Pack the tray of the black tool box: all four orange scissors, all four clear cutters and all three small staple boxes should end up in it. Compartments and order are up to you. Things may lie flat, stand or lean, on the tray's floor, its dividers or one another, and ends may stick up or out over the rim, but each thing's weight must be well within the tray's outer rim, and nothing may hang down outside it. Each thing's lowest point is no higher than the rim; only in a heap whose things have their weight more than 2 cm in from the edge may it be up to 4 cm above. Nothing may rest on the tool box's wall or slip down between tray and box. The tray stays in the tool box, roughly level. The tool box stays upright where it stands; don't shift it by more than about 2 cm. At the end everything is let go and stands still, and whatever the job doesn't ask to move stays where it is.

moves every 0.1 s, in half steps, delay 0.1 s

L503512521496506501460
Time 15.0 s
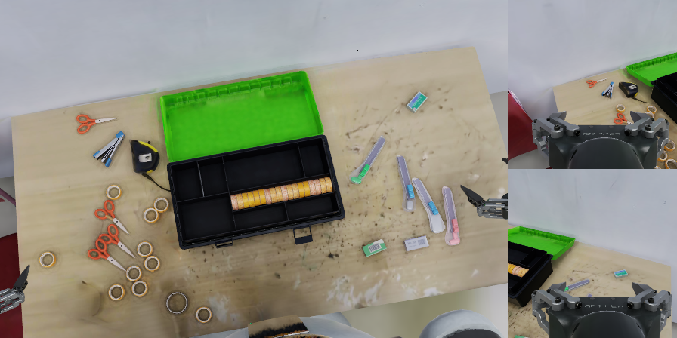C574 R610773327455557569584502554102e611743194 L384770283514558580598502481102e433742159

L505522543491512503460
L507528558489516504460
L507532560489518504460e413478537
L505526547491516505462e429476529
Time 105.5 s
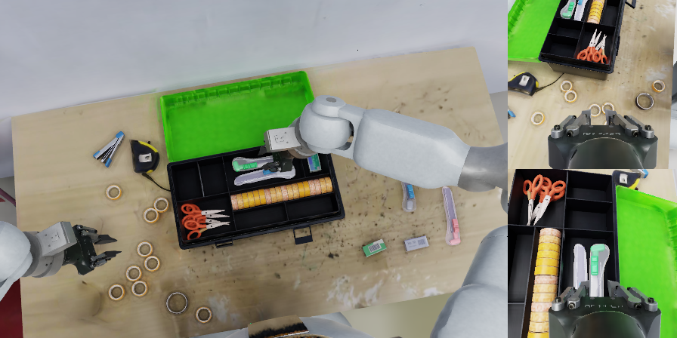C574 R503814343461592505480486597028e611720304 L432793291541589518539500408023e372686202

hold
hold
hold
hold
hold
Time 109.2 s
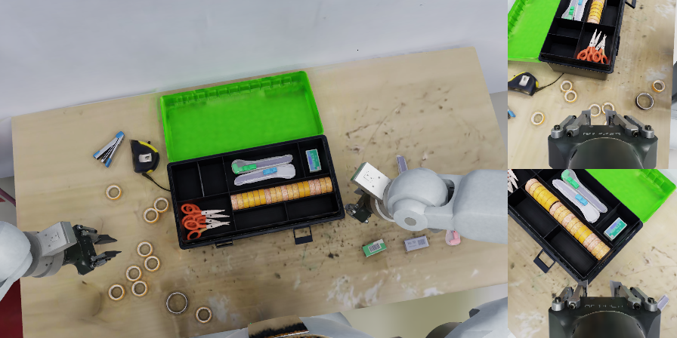C574 R551800317480595522558493581035e641681283 L432793291541589518539500408023e372686202

R555500472498528500500
R541502472496520499500
R537508473496520501500
R551514472496528501500
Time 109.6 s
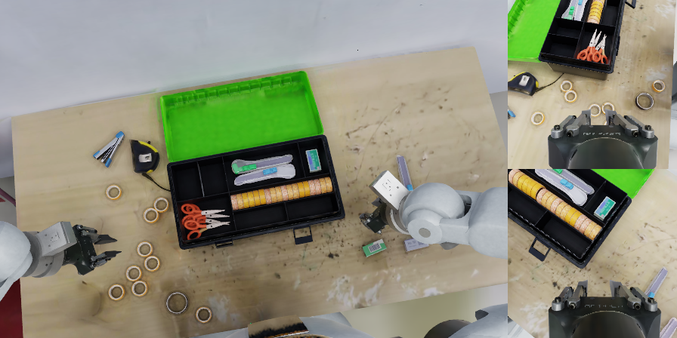C574 R561801312484596523570494571035e646680273 L432793291541589518539500408023e372686202

R541514472496522501500
R539516472496522501500
R551522470496528499500e516512438
R543520470496522499500
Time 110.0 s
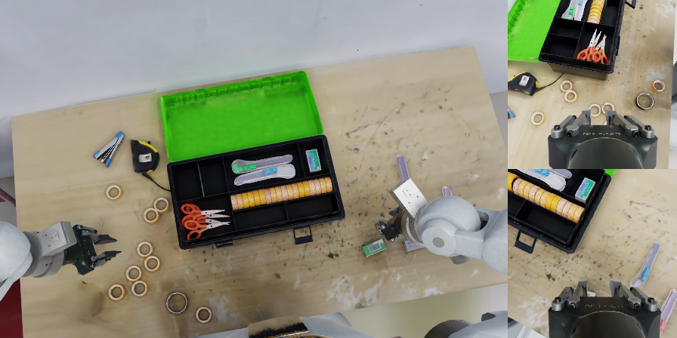C574 R570804307488597523582496557035e650683261 L432793291541589518539500408023e372686202

R541518474496522501500
R551522472496526501500
R549524471496524501500
R549524471496522501500
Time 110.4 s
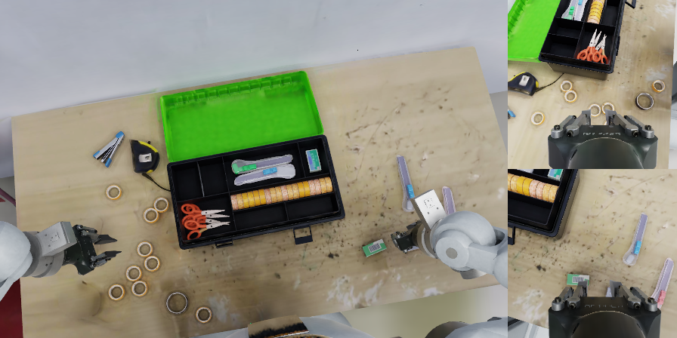C574 R580808301492597522590498543035e653685249 L432793291541589518539500408023e372686202

R553526470496524501500
R551526470496524501500
R531518481498514500500
R522520487500508500500e500490502
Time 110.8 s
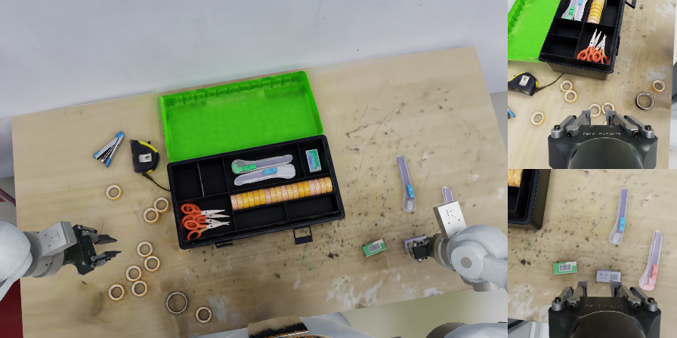C574 R589813296494598521596500529035e653685239 L432793291541589518539500408023e372686202

R518524489
R520524489498504500500
R515518492
R511516492
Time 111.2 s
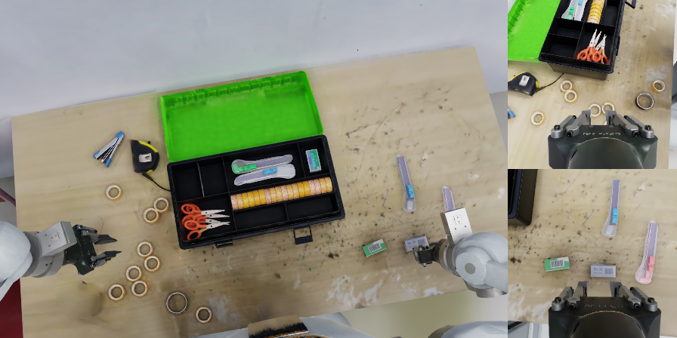C574 R592817294495598521597500526035e653684240 L432793291541589518539500408023e372686202

R509514493498502500500
R507512495
R507510495500502500500
R507510495
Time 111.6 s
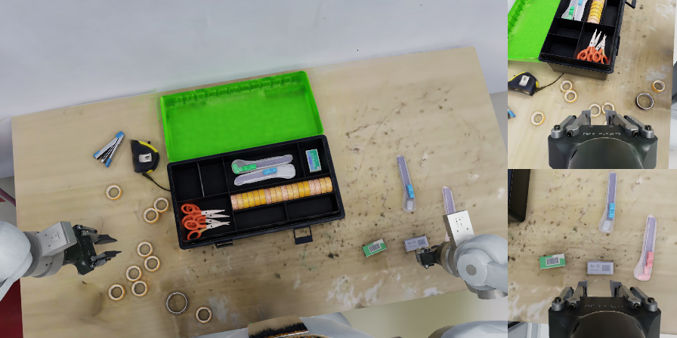C574 R594820293495598521597500524035e653684241 L432793291541589518539500408023e372686202

R507510495500502500500
R505508495
R503504496
Re500496510
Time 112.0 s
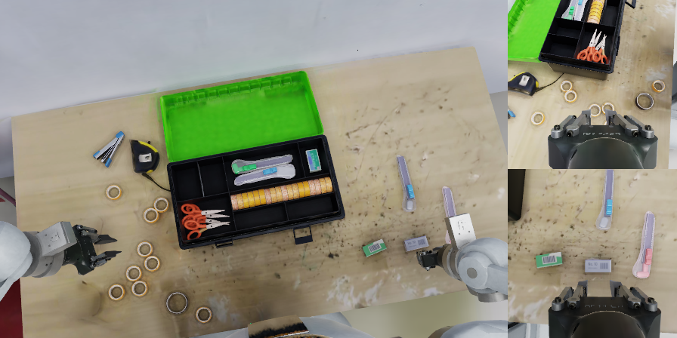C574 R596821292495598521597500523035e653684242 L432793291541589518539500408023e372686202

Re500496510
hold
hold
hold
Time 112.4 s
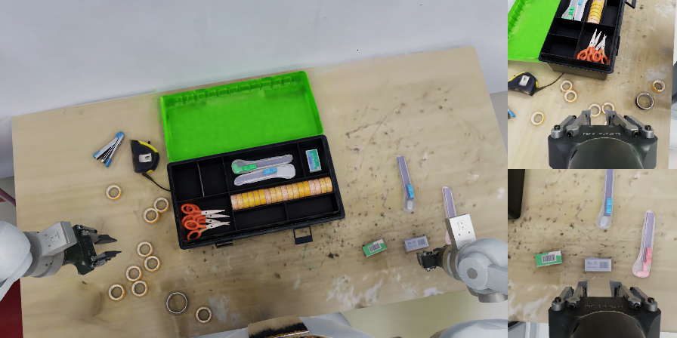C574 R596822292495598521597500523035e653683244 L432793291541589518539500408023e372686202

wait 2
R495516517500502500532
R493530533498502500532
R498524528498498498522
R501524516500498498506
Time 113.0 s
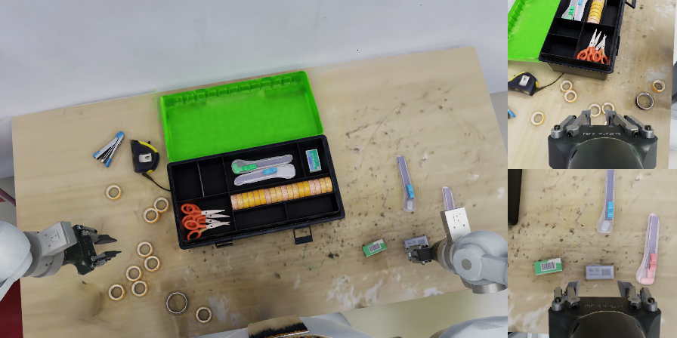C574 R594825296495598520598500522063e652684252 L432793291541589518539500408023e372686202

R501528508
R503528505
R504522503
R502516500
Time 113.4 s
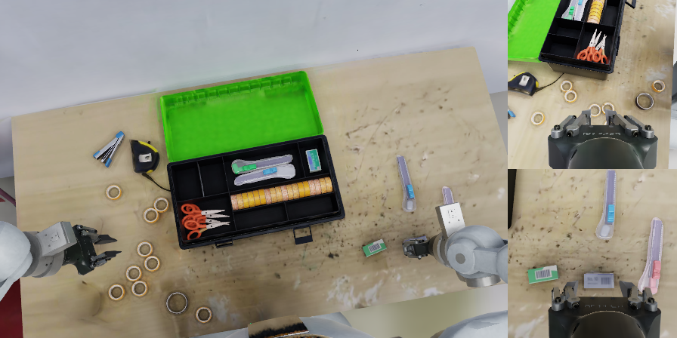C574 R594830299495598521598500522066e650685262 L432793291541589518539500408023e372686202

R500514498
R500512498
R503512496
R503512496
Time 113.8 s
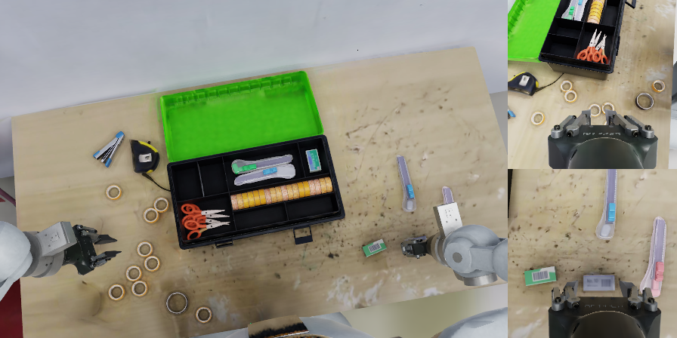C574 R594832300495598521597500522066e649686266 L432793291541589518539500408023e372686202

R503514496
R503510496
R503506496
R501502496
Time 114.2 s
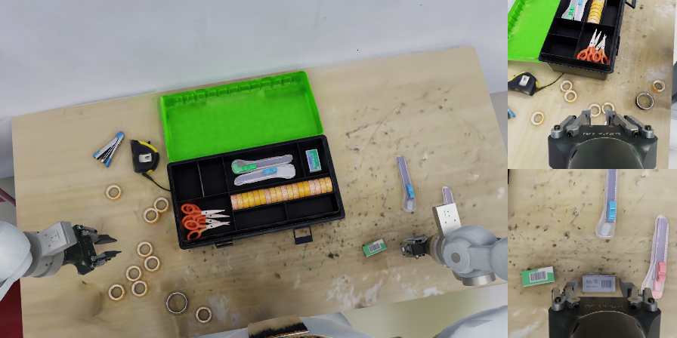C574 R594834300495598521597500522066e648687269 L432793291541589518539500408023e372686202

hold
hold
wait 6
R500500500500502500468
R500500500500502500468
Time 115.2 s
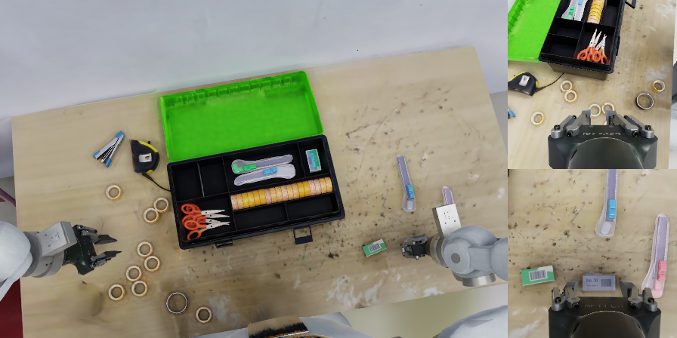C574 R594834299496598520598500522062e648687269 L432793291541589518539500408023e372686202

R500500500500500500478
R500500502500500500484
R500500502500500500484
R500500502500500500484
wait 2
R500490500
R500478500
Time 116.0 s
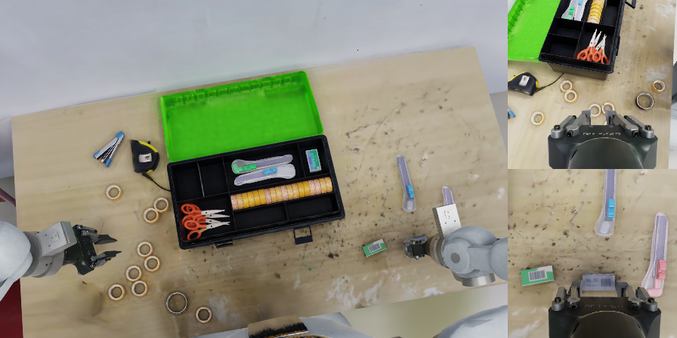C574 R594834299496598520598500521052e648686267 L432793291541589518539500408023e372686202

R499454504
R497438506
R495426507
R495422507
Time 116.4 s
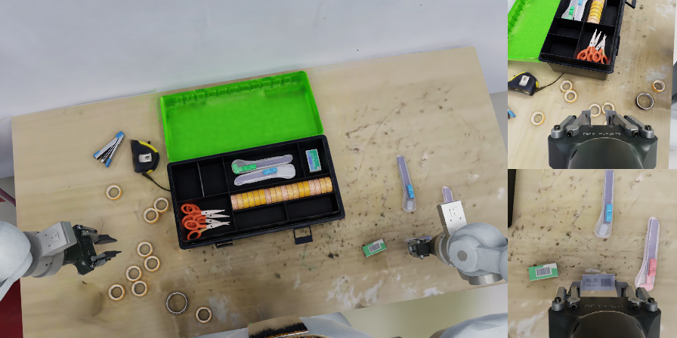C574 R595825298496598519598499522052e652684256 L432793291541589518539500408023e372686202

R496450510
R496482510
R499496504
hold
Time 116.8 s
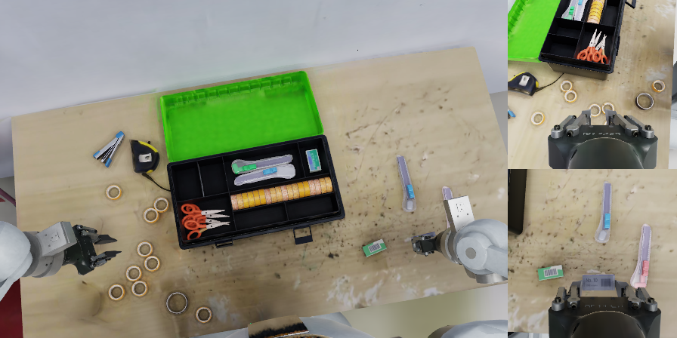C574 R594817299496598520598500521052e653684244 L432793291541589518539500408023e372686202

R499498504
R501498504
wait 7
R479490505
R460480512
R437470516
R432466518
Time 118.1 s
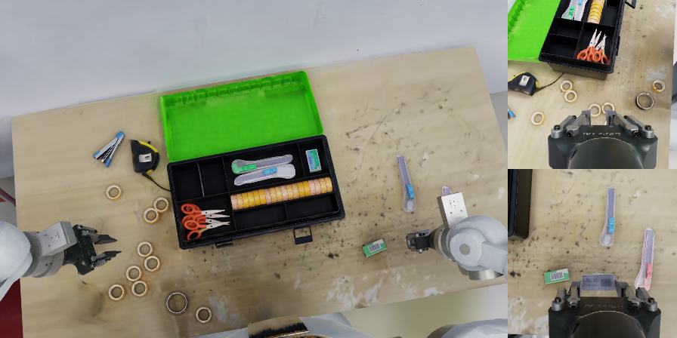C574 R590814300497598520598499520052e653684248 L432793291541589518539500408023e372686202

R441470515
R443472517502500502490
R437468516
R434466518
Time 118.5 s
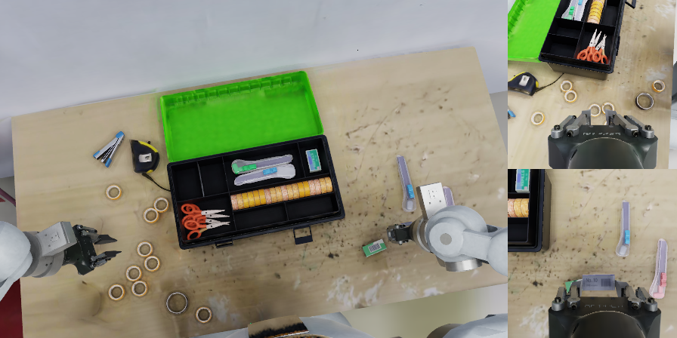C574 R578808303496598520598500519052e651684260 L432793291541589518539500408023e372686202

R432468518
R432470518502500500490e473510571
R433472516e471514566
R429484511
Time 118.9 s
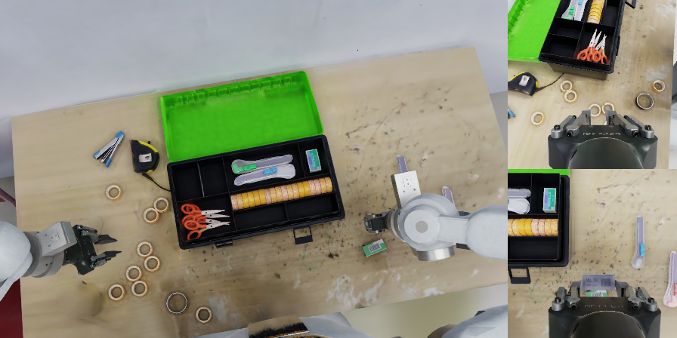C574 R566802308497598521598499519052e646684275 L432793291541589518539500408023e372686202

R426490517500500502490
R432494518
R432498518
R430502517
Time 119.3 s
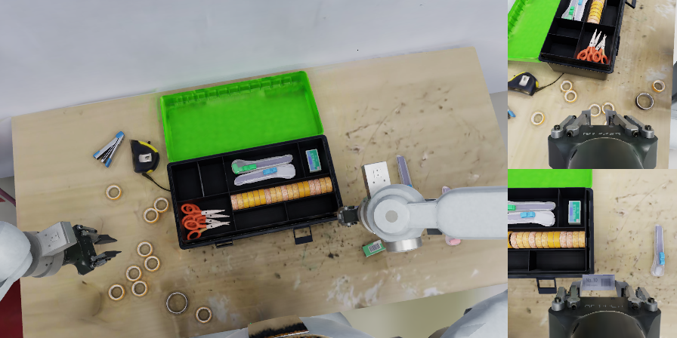C574 R551800311496598521598500518052e636686290 L432793291541589518539500408023e372686202

R430502517500500500490e444530562
R434512518e443538556
R433524516
R443526513498502500490
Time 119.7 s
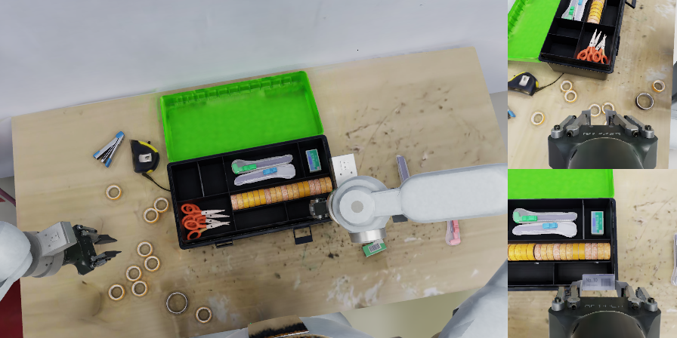C574 R538801315496598521598500518052e625691303 L432793291541589518539500408023e372686202

R467538507
R488546502
R499546496
R501538496
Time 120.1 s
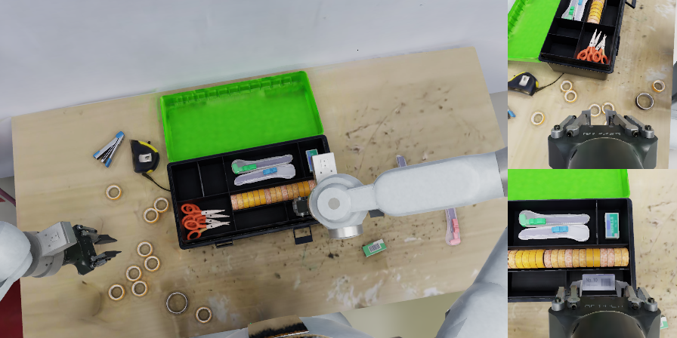C574 R532808316496598521599501517052e617696309 L432793291541589518539500408023e372686202

R501528496e496524497
R501522496e499524496
R499520496
R500518498
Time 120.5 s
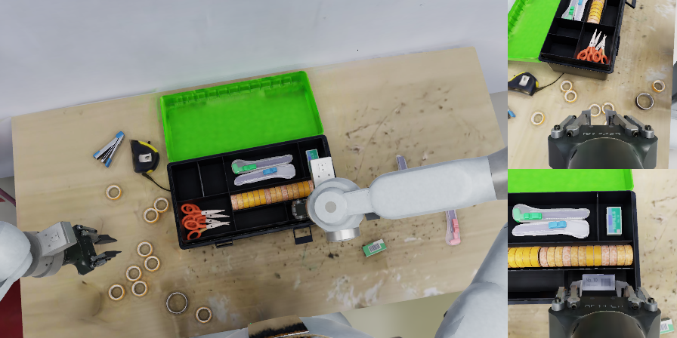C574 R531813316496598521599500517052e616700309 L432793291541589518539500408023e372686202

R498514498
R501514496
R501514496
R501516496
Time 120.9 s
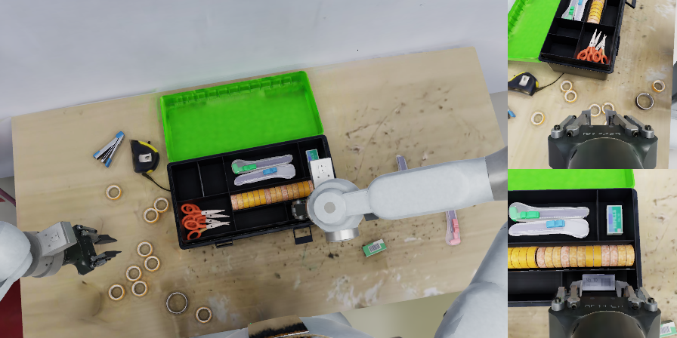C574 R532815316496598521599500517052e616701309 L432793291541589518539500408023e372686202

R498512498
R499508496
R499504496
R501504496
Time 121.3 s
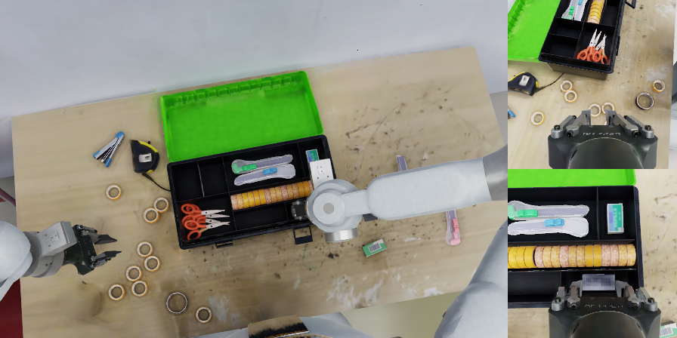C574 R532817316496598521599500517052e615702309 L432793291541589518539500408023e372686202

R501502496
R501502496
R501502496
R501502496
R501502496
hold
hold
R498502498500500500514
R498502500500500500507
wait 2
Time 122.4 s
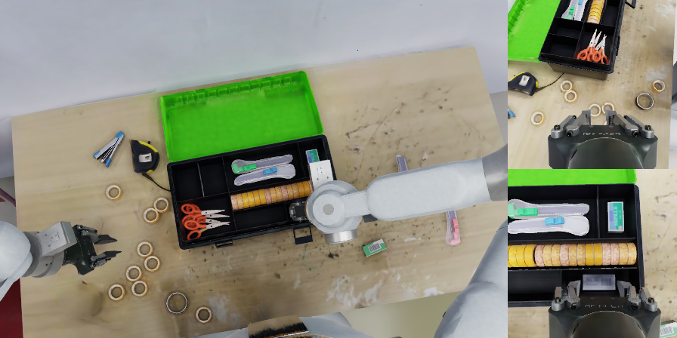C574 R531817316496598521599500517059e615702309 L432793291541589518539500408023e372686202

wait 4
R500474500
R500450500
R504422499
R513408494502496500500
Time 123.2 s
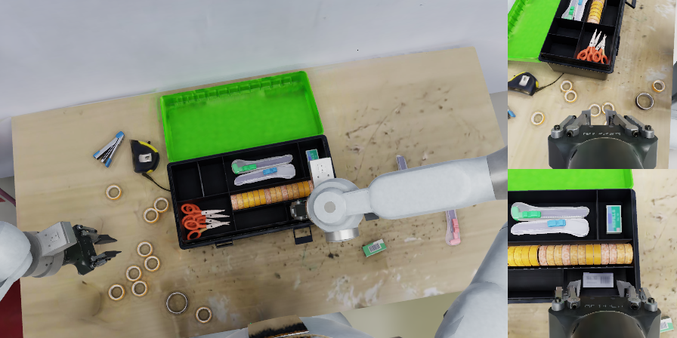C574 R532811315497598520599500517058e617699308 L432793291541589518539500408023e372686202

R531436481502492502500
R548470467502492502500e566486442
R563488457498494500500e569494434
R560494455498492500500
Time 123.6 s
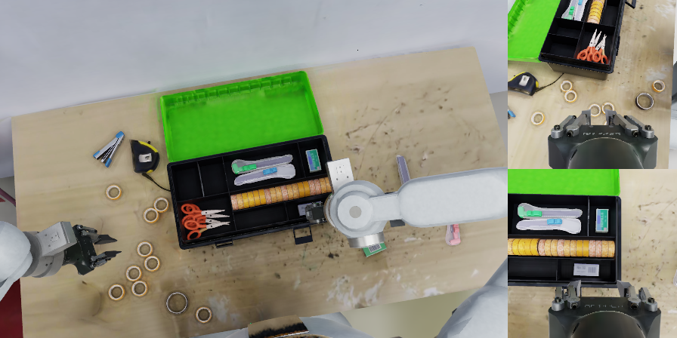C574 R540800311495598521598500522058e628693300 L432793291541589518539500408023e372686202

R562498457500492500500
R562500455498492500500
R537500471
R534512475500496500500
